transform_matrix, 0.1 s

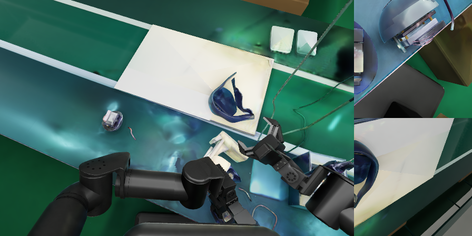R 425 -216 235, 84 40 -37, 54 -61 58, 107. L 154 -153 80, -41 -24 -88, -51 86 1, 26. Camera 167 22 892, 40 2 -92, 4 -100 0
right matrix: -0.008 0.545 0.839 0.425 0.683 -0.610 0.402 -0.216 0.731 0.575 -0.367 0.235; gripper: 0.107
left matrix: -0.755 -0.513 -0.409 0.154 -0.455 0.859 -0.237 -0.153 0.473 0.007 -0.881 0.080; gripper: 0.026

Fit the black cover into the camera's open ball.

right matrix: -0.106 0.492 0.864 0.405 0.700 -0.580 0.416 -0.224 0.706 0.650 -0.283 0.234
left matrix: -0.718 -0.544 -0.434 0.160 -0.455 0.839 -0.299 -0.142 0.527 -0.017 -0.850 0.120; gripper: 0.000
